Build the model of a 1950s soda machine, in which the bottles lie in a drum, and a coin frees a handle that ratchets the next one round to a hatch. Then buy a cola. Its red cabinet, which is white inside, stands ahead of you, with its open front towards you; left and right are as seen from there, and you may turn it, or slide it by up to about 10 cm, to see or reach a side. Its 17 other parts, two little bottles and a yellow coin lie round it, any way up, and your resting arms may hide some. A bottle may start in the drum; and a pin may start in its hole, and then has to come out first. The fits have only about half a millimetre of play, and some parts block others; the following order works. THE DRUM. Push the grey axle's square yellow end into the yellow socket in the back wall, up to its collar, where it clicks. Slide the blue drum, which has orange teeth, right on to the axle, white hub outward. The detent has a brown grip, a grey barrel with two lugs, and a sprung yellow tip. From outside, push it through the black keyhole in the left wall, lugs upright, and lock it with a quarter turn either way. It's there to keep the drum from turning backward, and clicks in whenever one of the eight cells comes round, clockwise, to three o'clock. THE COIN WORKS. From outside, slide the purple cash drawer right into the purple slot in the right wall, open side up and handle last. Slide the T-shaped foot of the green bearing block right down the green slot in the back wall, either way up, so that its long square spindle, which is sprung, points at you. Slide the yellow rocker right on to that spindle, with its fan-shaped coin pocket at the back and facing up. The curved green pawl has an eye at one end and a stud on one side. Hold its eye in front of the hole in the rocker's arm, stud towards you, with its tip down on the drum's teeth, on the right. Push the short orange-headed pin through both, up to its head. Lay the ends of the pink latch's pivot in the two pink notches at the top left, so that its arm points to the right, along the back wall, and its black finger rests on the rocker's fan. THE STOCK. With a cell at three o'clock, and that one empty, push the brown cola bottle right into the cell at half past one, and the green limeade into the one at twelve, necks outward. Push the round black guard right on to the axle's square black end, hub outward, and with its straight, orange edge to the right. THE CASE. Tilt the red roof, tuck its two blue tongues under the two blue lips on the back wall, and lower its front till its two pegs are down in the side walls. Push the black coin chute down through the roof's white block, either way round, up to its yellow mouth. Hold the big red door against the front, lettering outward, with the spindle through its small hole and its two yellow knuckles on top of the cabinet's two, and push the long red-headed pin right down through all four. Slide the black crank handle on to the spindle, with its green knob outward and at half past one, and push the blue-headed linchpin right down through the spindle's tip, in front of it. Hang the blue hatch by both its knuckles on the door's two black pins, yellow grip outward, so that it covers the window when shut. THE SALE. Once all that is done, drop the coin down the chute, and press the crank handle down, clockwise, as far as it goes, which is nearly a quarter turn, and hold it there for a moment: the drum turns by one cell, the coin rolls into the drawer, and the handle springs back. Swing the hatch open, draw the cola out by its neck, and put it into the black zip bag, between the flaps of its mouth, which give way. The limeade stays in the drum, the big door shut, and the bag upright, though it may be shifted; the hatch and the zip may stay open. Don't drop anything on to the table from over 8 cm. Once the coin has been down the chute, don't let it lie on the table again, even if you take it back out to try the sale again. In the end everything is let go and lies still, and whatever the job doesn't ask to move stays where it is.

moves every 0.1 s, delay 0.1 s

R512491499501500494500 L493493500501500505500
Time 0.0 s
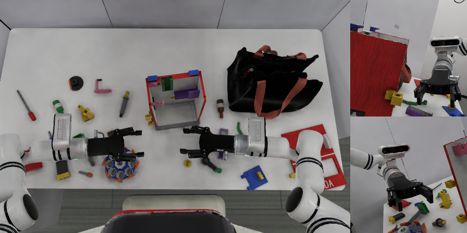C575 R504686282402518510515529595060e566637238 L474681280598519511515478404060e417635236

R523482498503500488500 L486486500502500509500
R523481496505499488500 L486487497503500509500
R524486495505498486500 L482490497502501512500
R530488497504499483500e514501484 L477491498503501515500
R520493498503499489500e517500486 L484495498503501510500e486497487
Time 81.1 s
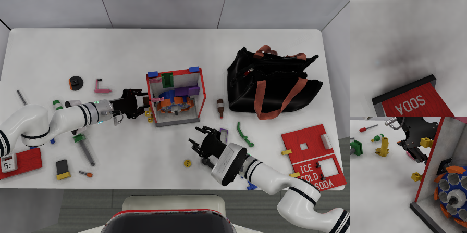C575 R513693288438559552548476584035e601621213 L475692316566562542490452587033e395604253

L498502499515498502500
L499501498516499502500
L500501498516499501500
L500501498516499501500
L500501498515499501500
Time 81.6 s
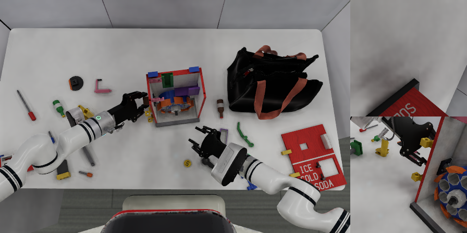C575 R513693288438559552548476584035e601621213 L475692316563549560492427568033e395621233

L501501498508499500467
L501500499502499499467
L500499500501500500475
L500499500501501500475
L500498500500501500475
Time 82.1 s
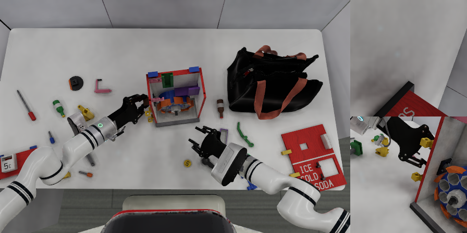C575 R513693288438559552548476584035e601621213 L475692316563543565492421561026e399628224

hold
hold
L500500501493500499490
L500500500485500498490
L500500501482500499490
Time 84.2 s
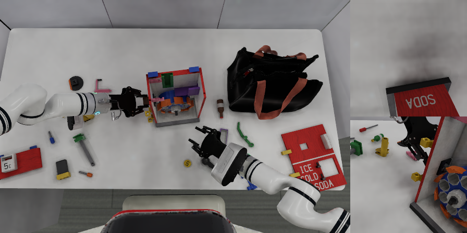C575 R513693288438559552548476584035e601621213 L475693315568569526487477596031e401596263

hold
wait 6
R500497497494503498500 L496495498
R501494494488506495500 L492491496
R499491493487507494495 L488489497
R500493493487507494495 L487489497501500501500
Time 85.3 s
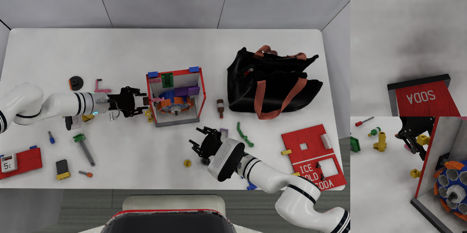C575 R514692287444567549552483583035e599623214 L474690314568569525488477597035e399594263

R500492493487508493492 L491481497503503505500e488481494
R500491494486509492494 L494474498506506508500e491471498
R499490495487510493492 L496469501510510511500
R499491496488510493495 L497469502509510512500
R499492498489510493493 L501467503510511513493
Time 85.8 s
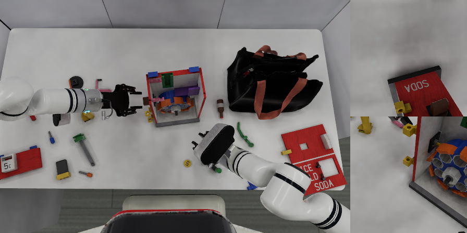C575 R515688283462584538566495575024e590630224 L472679312563574524500469595035e396580262

R498492500490511493495 L502466504510512514493
R499494503491513493494 L504467504510513513493e513461502
R500497506492514493500 L503469504511515513500
R500499512495516495500e476496530 L503473501509515514500
R500501515498516497500e483493525 L503474502508514514500
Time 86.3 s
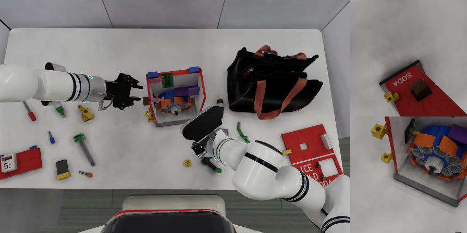C575 R516686285481594530582498557016e574633241 L473664312550583524527459587026e403560265

R503504521502516498500 L504477501508515513495
R503506525504517500500 L504480501507515513495
R502508525506515502500e501495507 L503484500506515513494
R500508524507514503500e507493508 L504486501505515513500
R504507522507510502500 L504490500504515513495e513498505
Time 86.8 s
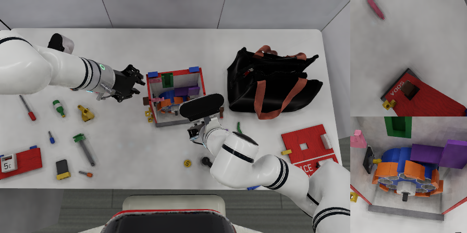C575 R517688294490592537595497532016e569632247 L475654312537590523554459573020e411550265

R503507519506508502500 L505492499504515513500e511503507
R502509516504507502500e506494506 L503497499503515513500
R501509515504507503500e507491511 L503500498503515513500
R502509517504505501500 L506501499502515512500
R502510515503504501500 L505503498502515512500e516513512
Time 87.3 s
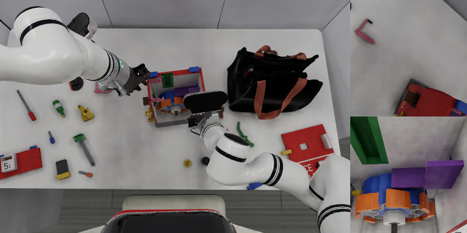C575 R518693304493588547599500515016e572629249 L477651312520596521581472551015e421549269

R499512512e503492510 L505506498501515512500e515519513
R499515509e504488514 L503510498500515512500
R502508507 L502512498499514512500
R501502504 L505511498499514511500
L503514499499512509500e517520509
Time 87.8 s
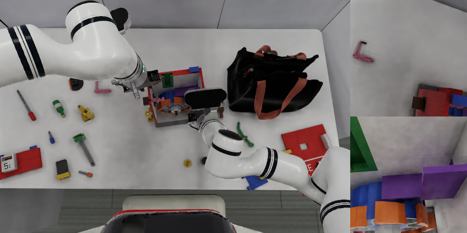C575 R518698309494587549599500512016e573627252 L480653312507598519595488529015e430555273

Re503490511 L502515500499509507500e511522508
Re503488513 L499516499499506505500
R502498503 L499512499499505504500
L500508501500503502500
L498507501
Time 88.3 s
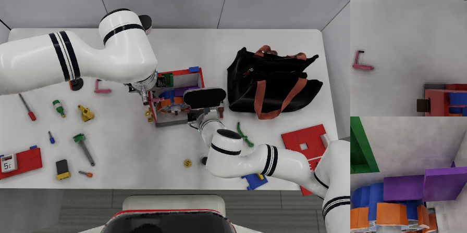C575 R517698309493587549599500513016e573624255 L481660312498599517599499513015e437562276

Re502489511 L499507501
Re502488512 L498508501e498512503
L498508501e497513503
L498507500
L498504500
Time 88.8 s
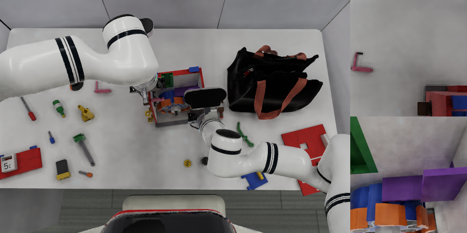C575 R518698309494587550599500513016e574622257 L481663313498598518599500513015e437565277

hold
hold
hold
hold
hold
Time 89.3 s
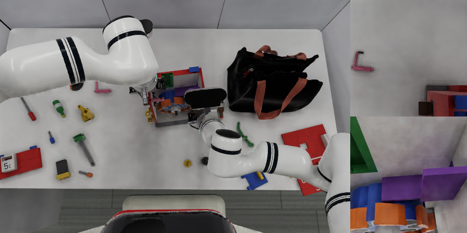C575 R518698309494587549599500512016e574621258 L481663313498598517599500513015e437566277

R500500500500500500484 L500500500500500500484
R500500500500500500484 L500500500500500500484
R496500498500501500493 L496500500500501500494
R492500496500502500495 L493500499500502500495
R490500495500503500495e487497509 L490500499500502500495
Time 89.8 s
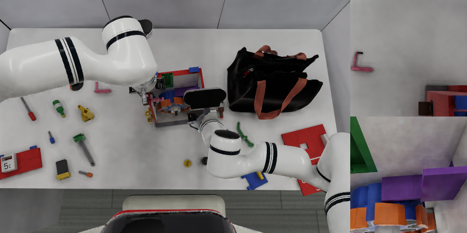C575 R517698309494587549599500511006e573621258 L480663313498598518599500512006e436566277

R488500495500503500495e487495510 L489500499499502501495
R492500497 L493500499
R493500497 L494500498500501500495
R493500496500501500495 L493500498
R491500496e491495508 L492500498499501500495
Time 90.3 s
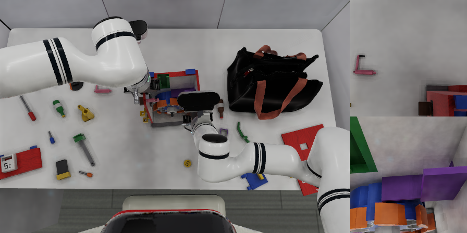C575 R514698307497587550600500507006e569621261 L477663312499598518600500507006e432566277

R492500497500501500495e491492510 L493500499
R492500497500501500495 L493500499500501500495
R492500497 L493500498
R493500497 L494500499e494504500
R496500498500500501514e496495505 L497500499500500501514e497505501
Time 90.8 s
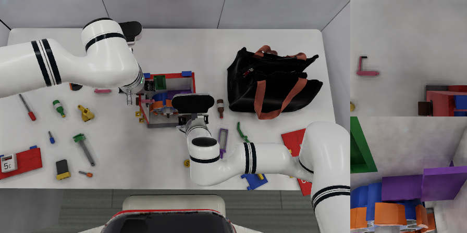C575 R511698306498587550600500504006e565619263 L475663312500598518600499505006e429565277

R498500499500500500510e498495505 L498501499499500501510
R498500500500499500508 L499500500499500500507
hold
L500500498
L500500498
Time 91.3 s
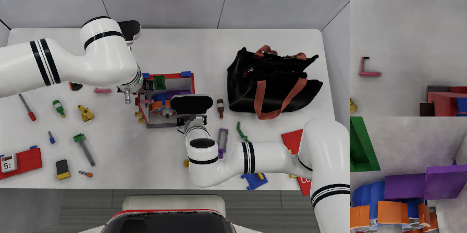C575 R510698305497587550600500505015e564618264 L474663312499598518600500505015e428567277

hold
hold
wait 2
L500493498
L500487497
L498481497501499503500
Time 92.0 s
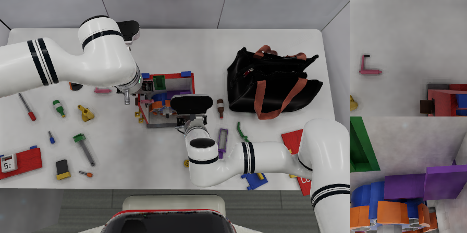C575 R510698305498587550600500505015e564618264 L474662311499599517600500505015e428566276

L494480496502498506500
L492483497502498508500
L489488498503497510500
L493494499502498506500
L499498500
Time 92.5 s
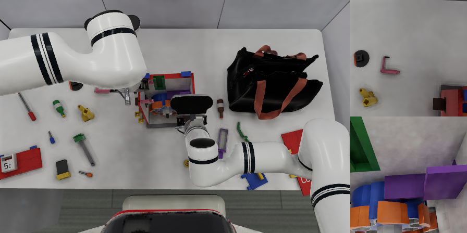C575 R510698305498587550600500505015e564618264 L470654309487597519599511511015e432560276

hold
hold
R500495497
R500490495
R501486491499497497500
R503485490498494494500
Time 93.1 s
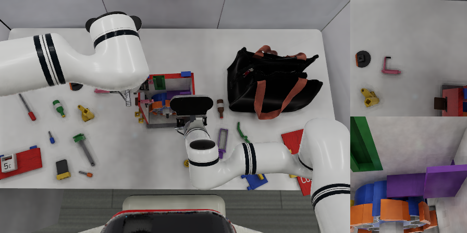C575 R510696304498587549600500505015e564617265 L470654309487597519599511510015e433560276

R504489490496490491500e494483513
R505493490495487489500e492481514
R504496492495486489500
R504498493495487489500
R505498495495487490500
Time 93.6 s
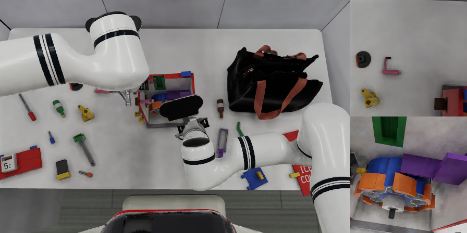C575 R512692298503591542595485526015e560611270 L470654309487597519599512510015e433560276

R504498495495487490500
R504499495494487490500
R504499494494487491500
R504498494494488491505
R503498494494487491505
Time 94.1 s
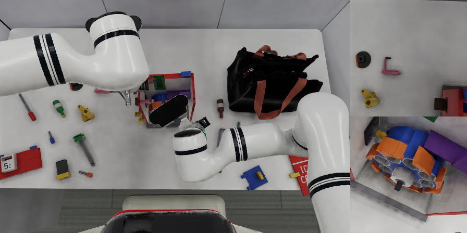C575 R514692295510593534582473550016e556605273 L470654309487597519599512510015e433560276

R503498495494487492500
R504499494494487492500
R504499494494487493500
R504499494494487493500
R504499495494488493500
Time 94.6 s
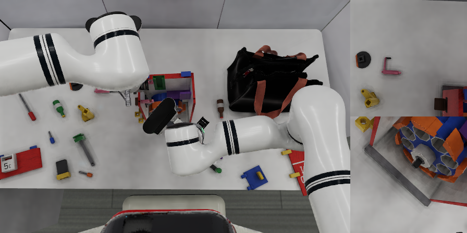C575 R515691291516595527563469572019e553601275 L470654309487597519599512510015e433560276

R504498495494487493500
R504498495494487494500
R504499495494487494500
R505499496494488494500
R504498495494488495500
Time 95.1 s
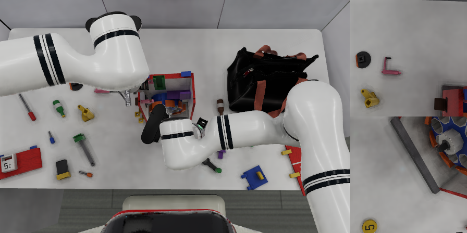C575 R517691289521595521540472587019e550598276 L470654309487597519599512510015e433560276

R504498495494487495505
R505498496495487495505
R505498496494486495500
R506498495493484495500
R507498496493484496500
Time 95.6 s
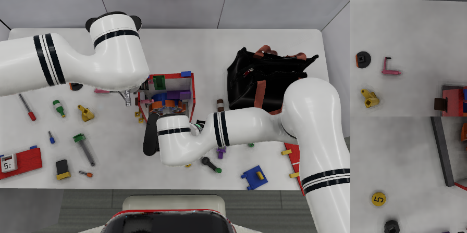C575 R519690286525595516514480597023e549596276 L470654309487597519599512510015e433560276

R507498496493484496500
R506497496494484496500
R506497496494483497500
R506497496494483498505
R507497497495484498505
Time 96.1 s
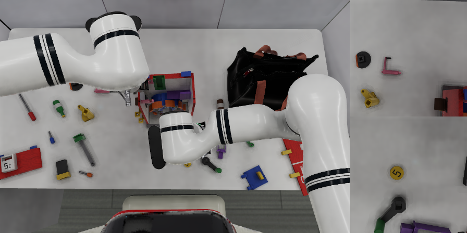C575 R522689284527595513482492598024e550594277 L470654309487597519599512510015e433560276

R507497497495484498500
R507497497495484499500
R507498498495485500500
R508498498496485500500
R508497499497484500500
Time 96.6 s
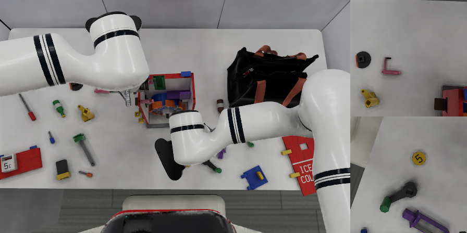C575 R525688283525596512454501589028e554591278 L470654309487597519599512510015e433560276

R508496499497484500500
R508496500498484500500
R508497500498484501500
R508497500498484501500
R509496501499485501500
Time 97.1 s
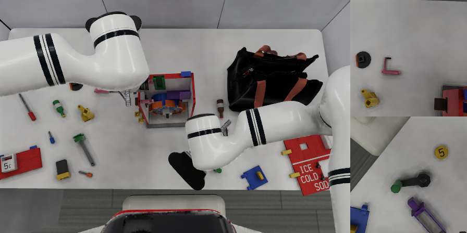C575 R529686282521597514430505571028e561588278 L470654309487597519599512510015e433560276

R508496501500484501500
R509496501500484501500e521499496
R509497501500484501500e522500495
R509497501500485501500
R508496501501485502500
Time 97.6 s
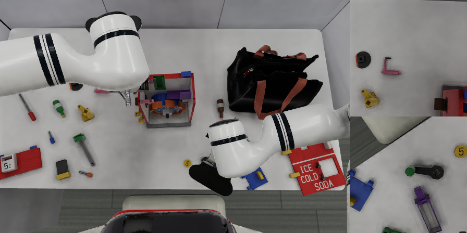C575 R532685283515597518413504550028e569587276 L470654309487597519599512510015e433560276

R508496502502487502500
R507497501501491501500
R506498501501491500500
R506497501501489500500e516502493
R506498500501490500500e517504492
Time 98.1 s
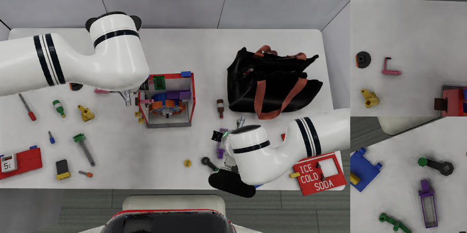C575 R535683284507597523404501527028e577583274 L470654309487597519599512510015e433560276

R505499500501494501500
R504499500501495500500
R503499500
hold
hold
